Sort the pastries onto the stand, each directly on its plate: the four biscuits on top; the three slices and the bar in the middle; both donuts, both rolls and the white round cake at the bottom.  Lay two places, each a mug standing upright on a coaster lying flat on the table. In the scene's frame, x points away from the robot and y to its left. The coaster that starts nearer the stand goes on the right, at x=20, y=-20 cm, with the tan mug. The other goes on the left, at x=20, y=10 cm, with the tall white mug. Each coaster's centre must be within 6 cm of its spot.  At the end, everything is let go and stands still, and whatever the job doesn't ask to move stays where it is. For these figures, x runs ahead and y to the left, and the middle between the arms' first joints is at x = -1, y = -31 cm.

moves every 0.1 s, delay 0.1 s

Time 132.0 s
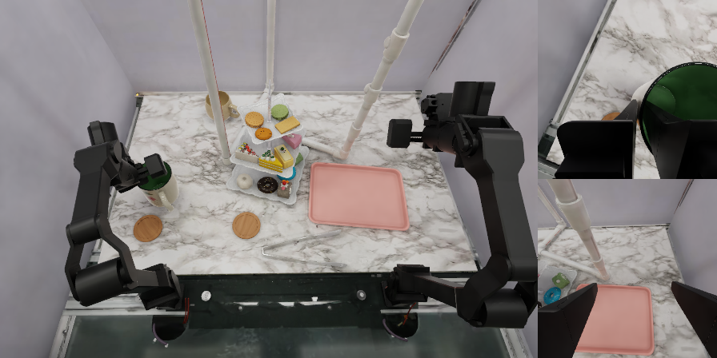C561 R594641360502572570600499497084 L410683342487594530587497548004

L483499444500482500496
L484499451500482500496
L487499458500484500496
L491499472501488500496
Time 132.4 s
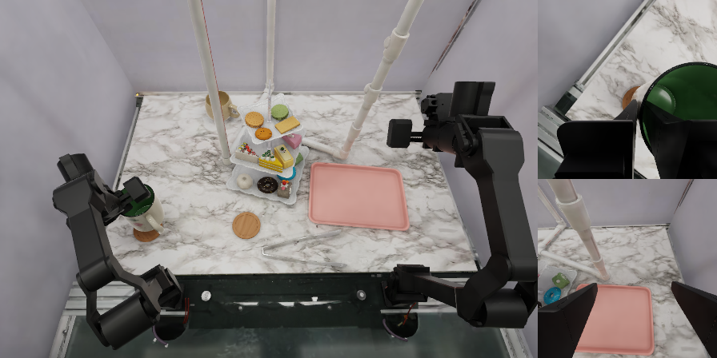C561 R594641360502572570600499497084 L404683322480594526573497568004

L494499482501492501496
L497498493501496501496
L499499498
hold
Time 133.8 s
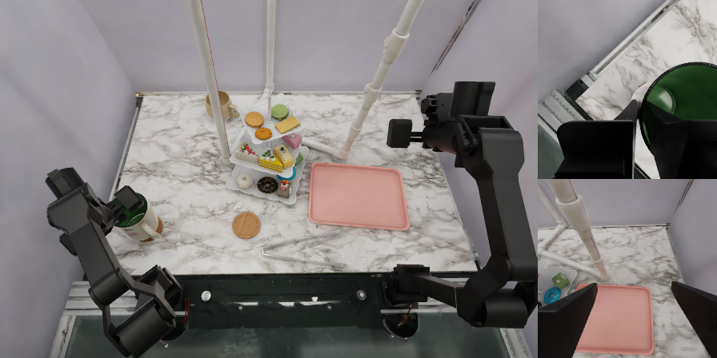C561 R594641360502572570600499497084 L402685317477594525568497573004

L501517502
L501515501
L500512501
L500506500500500499530
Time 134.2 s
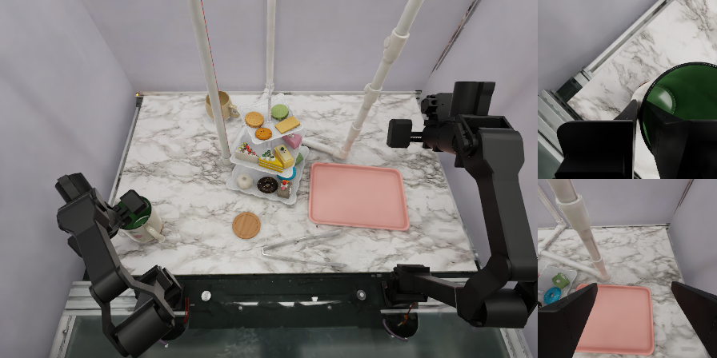C561 R594641360502572570600499497084 L403691318478594526568496574004

L500502500500500500530
L500501500500501500524
hold
hold
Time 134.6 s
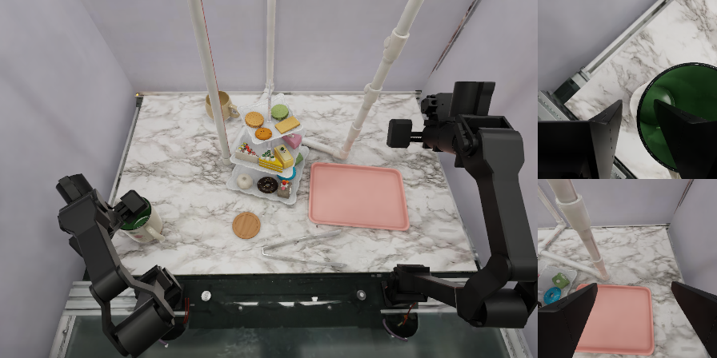C561 R594641360502572570600499497084 L402691318478594526568495573034

L501502499
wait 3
L501490499
L501480498
L501469497
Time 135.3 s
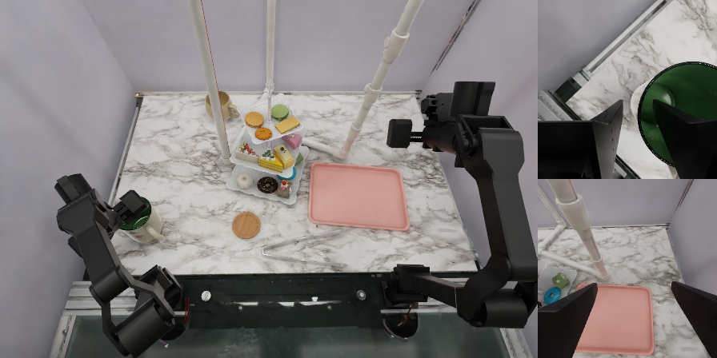C561 R594641360502572570600499497084 L403688318479594526568495573034

L501464496
L502464497
L501467498
L502476499
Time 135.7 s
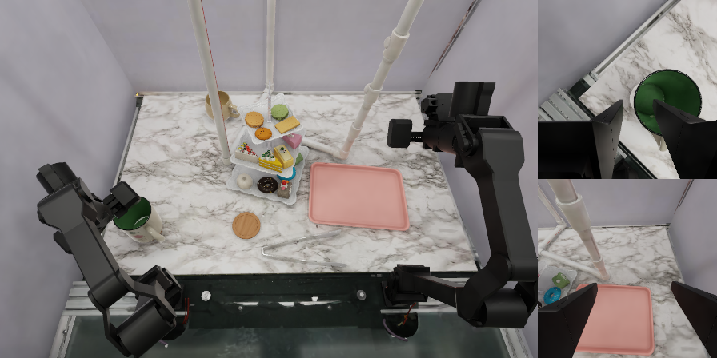C561 R594641360502572570600499497084 L403674317478594526568495573034

L502484500
L503489508500503501500
L505489514501507502500
L512496529502515504500
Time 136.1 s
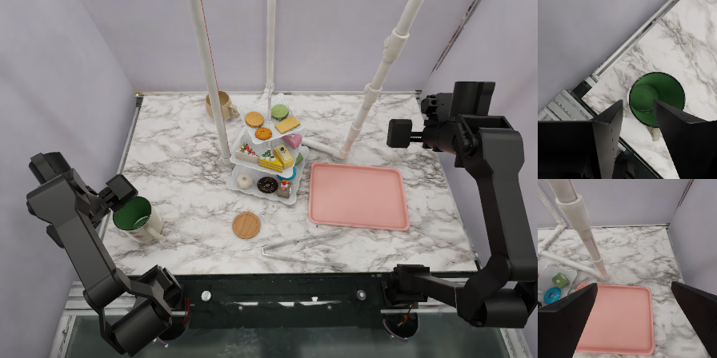C561 R594641360502572570600499497084 L405668319479594528571495570034

L516503542503521505500
L521507555504524506500
L522507561506524506500
L523508564506522506500
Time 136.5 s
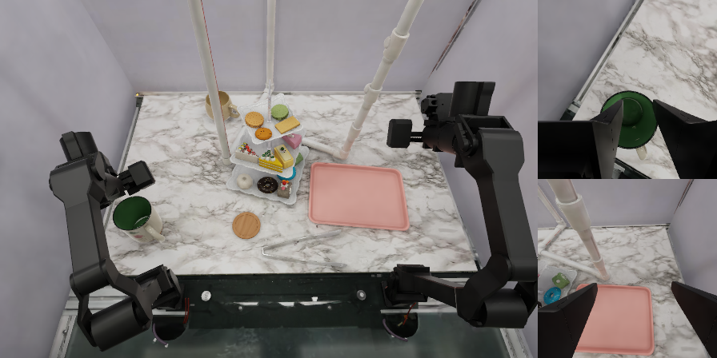C561 R594641360502572570600499497084 L413671339483590539590498544034

L522508563507520506500
L522507564507517506500
L521506564508515506500
L521506564508514506500
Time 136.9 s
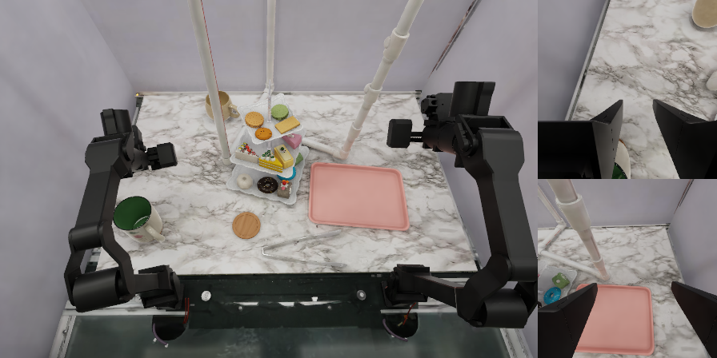C561 R594641360502572570600499497084 L422675365488585551598502520034

L520506564508512505500
L520505564508510505500
L520506564508510505500
L521506564508510505500
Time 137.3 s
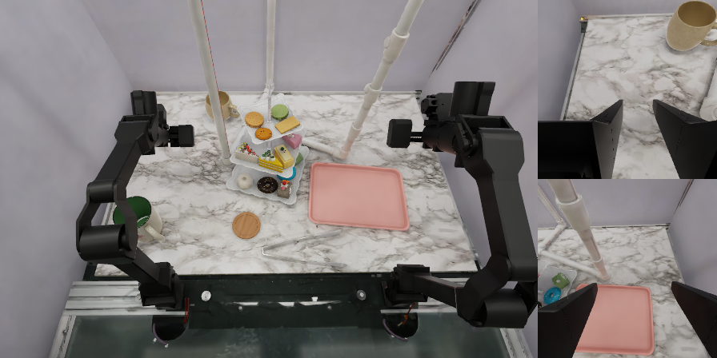C561 R594641360502572570600499497084 L430679390491579561600508505034

L522505564508509505500
L523505563508508505500
L524504563508507505500
L525504560508507504500
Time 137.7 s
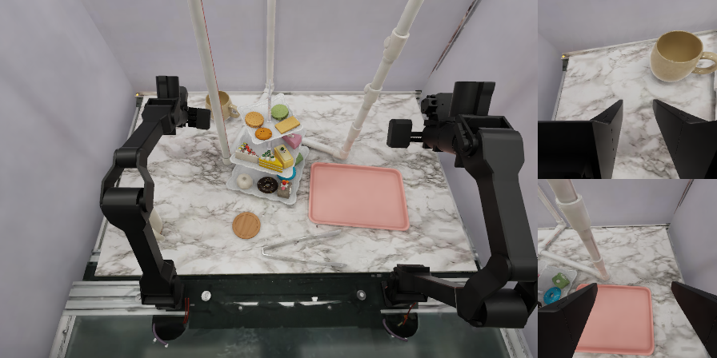C561 R594641360502572570600499497084 L440683415494571570599514494034

L525505558507507504500
L522504549506505503500
L518502541506504503500
L512500527504503502500
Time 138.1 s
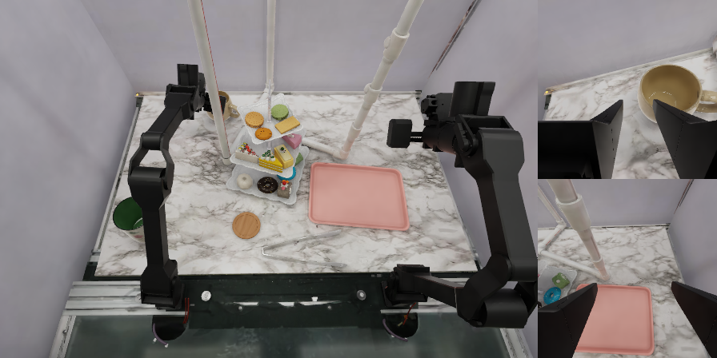C561 R594641360502572570600499497084 L449686436497565576597519487034

L507501518503501501500
L503500508
L501500503
hold
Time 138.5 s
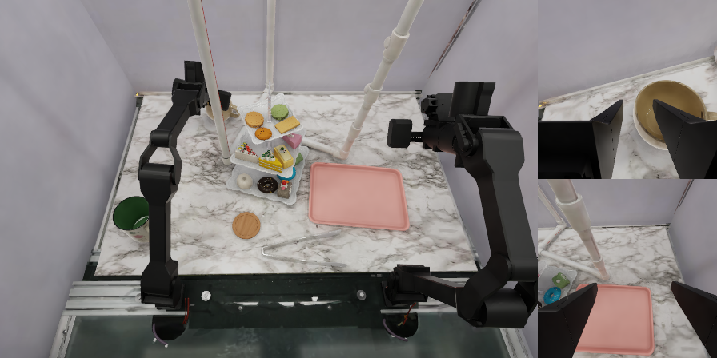C561 R594641360502572570600499497084 L451686440498563578597521486034

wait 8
L499504501
L499507501
L499509502
L500510503
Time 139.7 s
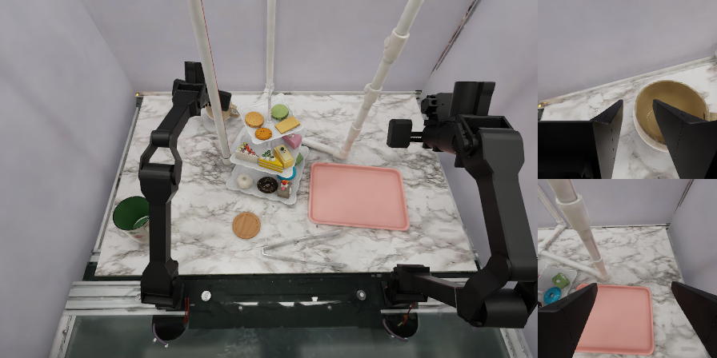C561 R594641360502572570600499497084 L450689441497563578597521486034

L499510504
L499507505
L499507505500501500494
L500508505500501501494
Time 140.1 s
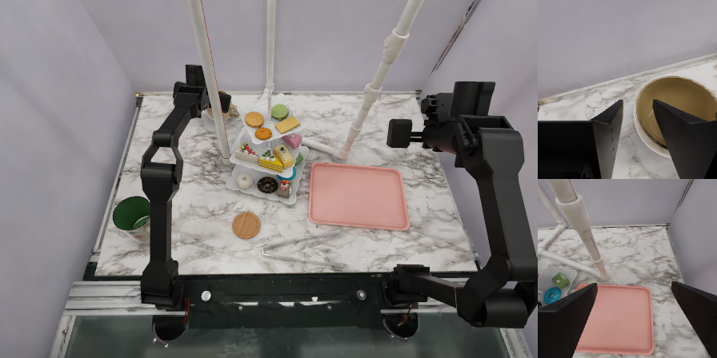C561 R594641360502572570600499497084 L449692442497563578597521487030

L499507505500500500490
L499507505500500500494
L501503503500500500484
L500501501500500500494
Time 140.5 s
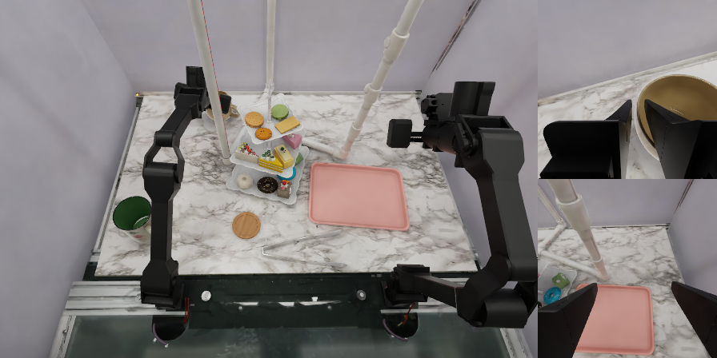C561 R594641360502572570600499497084 L449695444498563578597521486013

L500499500500500500487
L500500500500500500493
L500500500500500500494
L501501500500500500495
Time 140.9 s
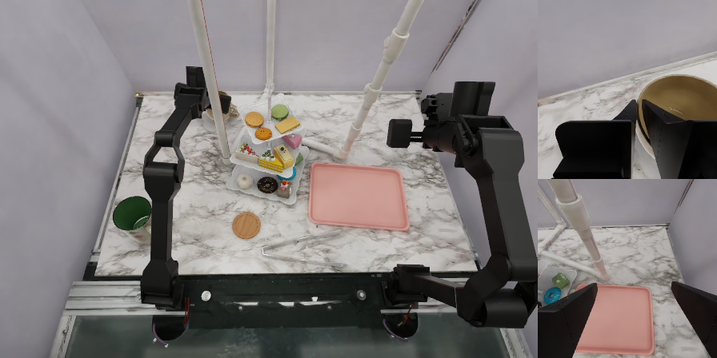C561 R594641360502572570600499497084 L449694444497563578597521486006

L500500500500500500495
hold
L499492494
L498482489
L492477479499499500495
L485472472500497499495
L474481462500493498495
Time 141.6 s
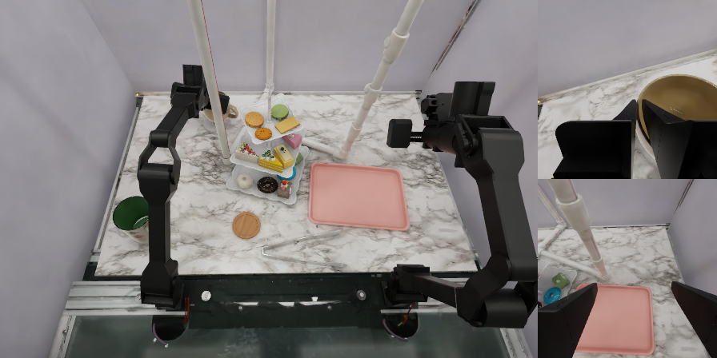C561 R594641360502572570600499497084 L446687436496564576597521487006

L466492455499490498495
L462498448498489498495
L462498444498488497495
L470497440499489498495
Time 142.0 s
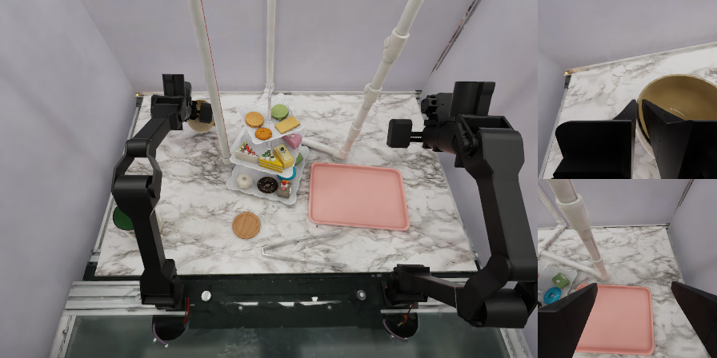C561 R594641360502572570600499497084 L432685416487567573598518501006

L479497437500490499495
L492497433501493501495
L500496433502495502495
L511497435502498502495
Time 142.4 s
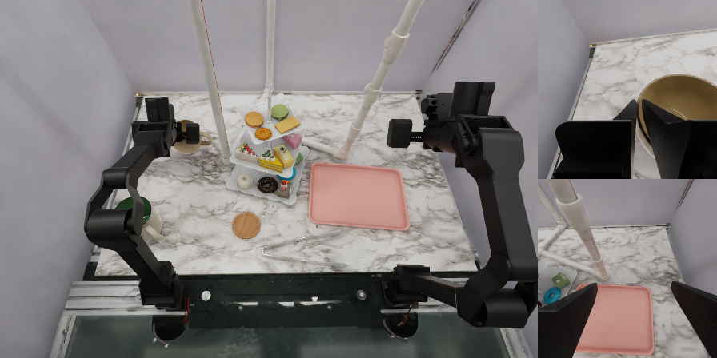C561 R594641360502572570600499497084 L427683390479566572598519512006

L517497436502500502495
L527498440502505501495
L535500443502509501495
L543500450501514501495
